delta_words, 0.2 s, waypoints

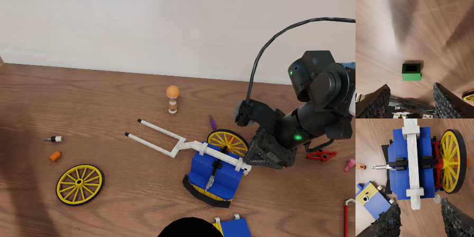R 172 404 301, -39 90 21, 47 -1 88, 43. L -493 513 275, 36 87 -34, 69 0 72, 45. Camera 567, 2 71 70, 100 -3 0

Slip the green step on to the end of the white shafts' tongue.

R tipaway 0 open 1 L right 1 down 7 near 5 ccw 1 open 1
